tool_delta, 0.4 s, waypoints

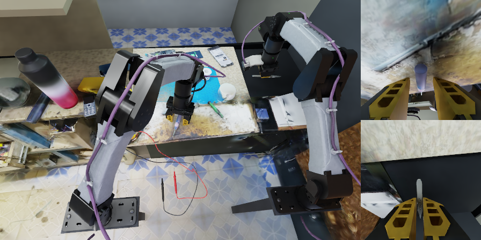R 391 534 566, 18 98 3, 2 -4 100, 8. L 10 573 337, -8 97 -23, 96 2 -27, 39. Camera 584, 3 86 51, 100 -3 0

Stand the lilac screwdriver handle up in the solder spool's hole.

R541475462504538506494 L503498521501498500484
